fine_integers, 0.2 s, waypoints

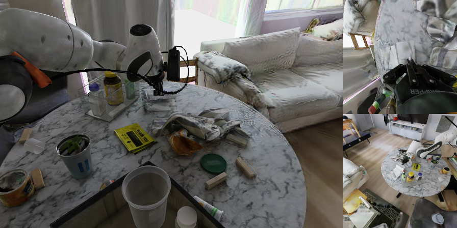R 893 7 94, 44 12 -89, -75 -50 -44, 9. Camera 235 -514 571, 67 47 -58, 58 -81 1
89273,697,9378,-24202,13454,-4768,926

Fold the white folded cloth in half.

84102,1669,15373,-22608,17149,-5328,31
